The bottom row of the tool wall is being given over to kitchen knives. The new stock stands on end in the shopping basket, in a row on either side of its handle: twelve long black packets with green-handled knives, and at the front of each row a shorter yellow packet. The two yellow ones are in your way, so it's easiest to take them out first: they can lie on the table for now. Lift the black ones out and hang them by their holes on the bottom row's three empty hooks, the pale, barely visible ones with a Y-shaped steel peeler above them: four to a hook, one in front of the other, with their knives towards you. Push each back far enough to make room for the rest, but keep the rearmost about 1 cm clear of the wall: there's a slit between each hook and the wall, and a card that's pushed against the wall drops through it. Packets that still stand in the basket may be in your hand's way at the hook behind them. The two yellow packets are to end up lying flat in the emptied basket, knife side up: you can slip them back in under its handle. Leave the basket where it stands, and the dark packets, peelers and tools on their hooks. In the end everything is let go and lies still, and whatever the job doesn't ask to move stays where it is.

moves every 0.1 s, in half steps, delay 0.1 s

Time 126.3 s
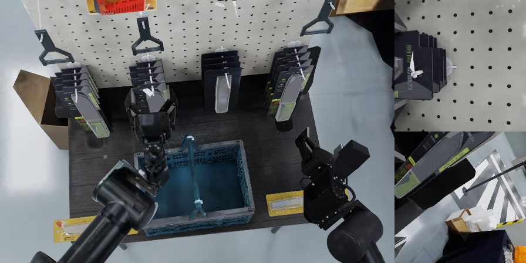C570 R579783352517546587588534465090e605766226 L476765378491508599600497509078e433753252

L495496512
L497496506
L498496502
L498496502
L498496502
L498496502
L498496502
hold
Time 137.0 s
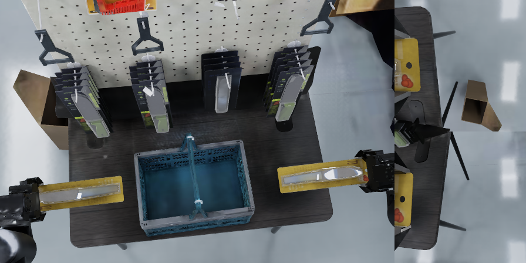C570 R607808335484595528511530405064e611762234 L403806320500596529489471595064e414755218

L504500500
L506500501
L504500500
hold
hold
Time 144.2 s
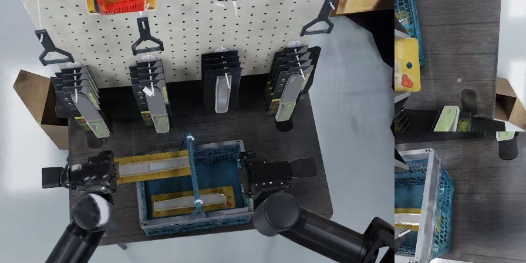C570 R536806334486595527511529405073e602753264 L451807337501596529488471595064e425755242

R544486504503498506500e551482486 L551500508
R552482504505498506500e560480481 L561502509
R569478510508500505500 L578502509
R542486504506500504500 L547500508
R530492501 L543516508500498502490
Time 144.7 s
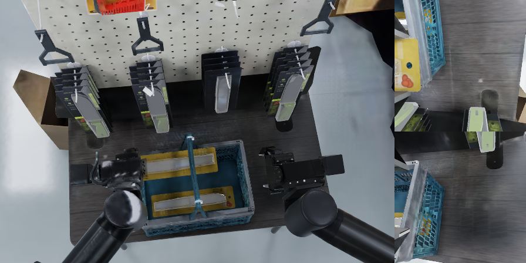C570 R548802336481593531510533406073e614749259 L466807339502596529490471595064e433756248

R524492500502498504500 L547532508499496506490e536500527
R524492504 L550530504e530498525
R514498501 L528542502499498506490
L512562503499494508490
L512570497497496510490
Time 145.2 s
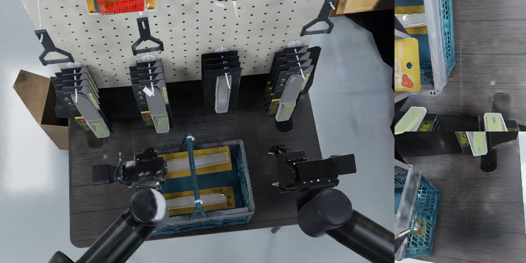C570 R551801336479593532510534407073e618748257 L474817341497596529487471595064e441757252

L502570496497496510490
L498572498499496508490
L498578496497498508490
L501556494497498506490
L501556494
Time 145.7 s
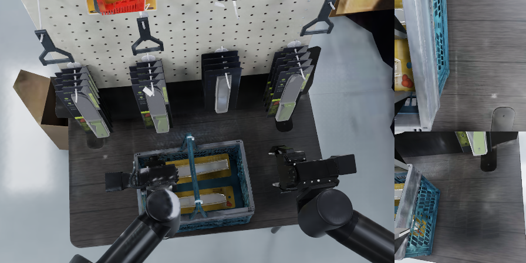C570 R551801336479593532510534407073e618748257 L475834341489595529487470594064e451759253

L500566498
L499568492e527496512
L499550494e519492514
L498532502
L500518502498500500514
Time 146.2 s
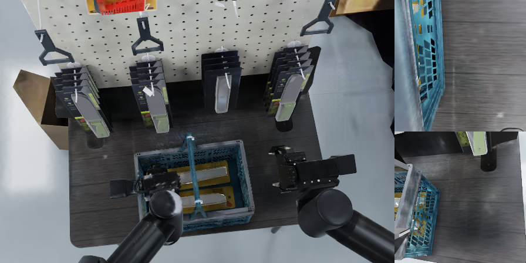C570 R551801336479593532510534407073e618748257 L475846341489595528487470595064e456759254

L498508498498500500511
L498500500500500500508
hold
hold
hold
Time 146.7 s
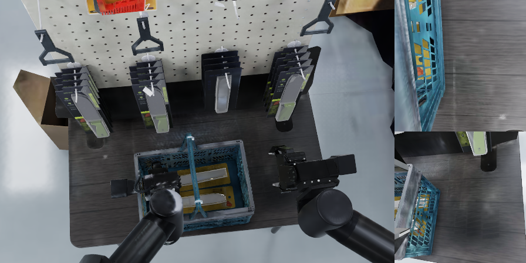C570 R551801336479593532510534407073e618748257 L475847341489595528487471595073e456758255

L498478498
L498456498
L500436504
L500428504
L499428506
L499426508504504498500
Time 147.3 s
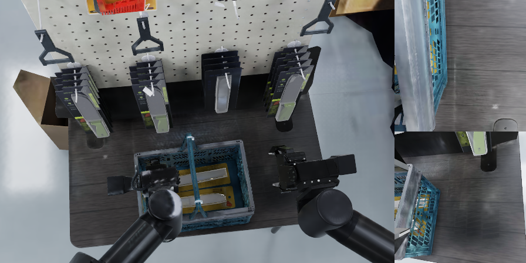C570 R551801336479593532510534407073e618748257 L475833340490596526486472595073e449758254

L499424506504504496500
L496426506504504496500
L495424508504504496500
L491424507504504496500
L491430509506504497500
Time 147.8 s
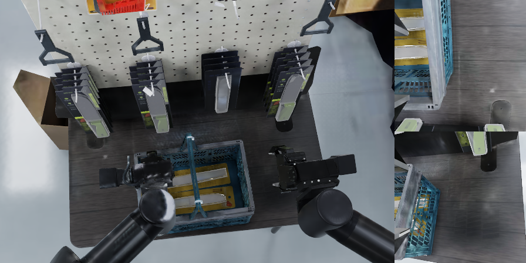C570 R551801336479593532510534407073e618748257 L474815339495596527488472595073e440755254

L493454507506502499500
L492462505506502497500e471482506
L490464503506502497500e468480503
L488464503506502499500
L496472500
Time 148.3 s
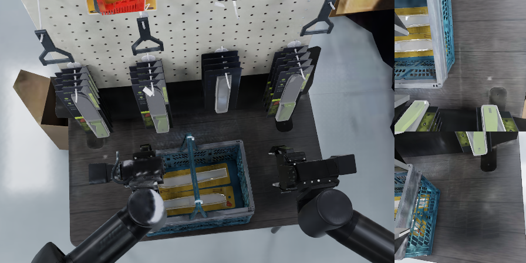C570 R551801336479593532510534407073e618748257 L472805340498595532489468594073e433751254

L496478500502502496500
L496480502
L494484501
L496486500502500498500e481482506
L496484502e479480506
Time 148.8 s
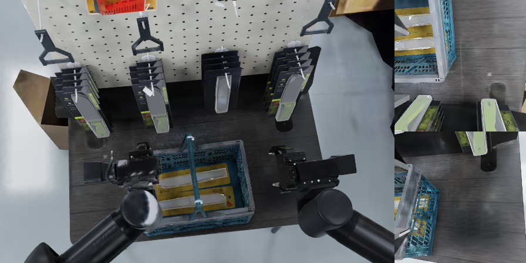C570 R551801336479593532510534407073e618748257 L471801340500594533488467594073e430750254

L496484502
L500490500
L500496500
hold
hold
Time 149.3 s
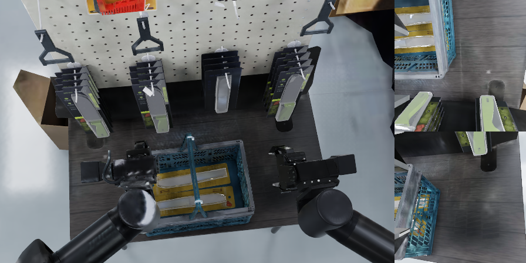C570 R551801336479593532510534407073e618748257 L470799340500594534489466593073e428748255

hold
hold
hold
hold
hold
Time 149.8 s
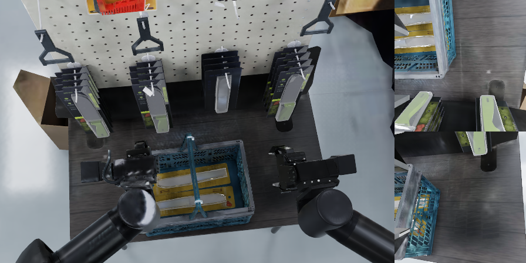C570 R551801336479593532510534407073e618748257 L470799340500594534489466593073e428748255

hold
hold
hold
hold
hold
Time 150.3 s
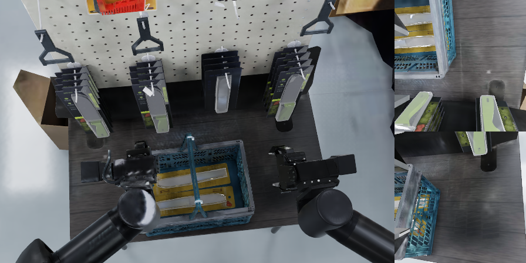C570 R551801336479593532510534407073e618748257 L470799340500594534489466593073e428748255

done
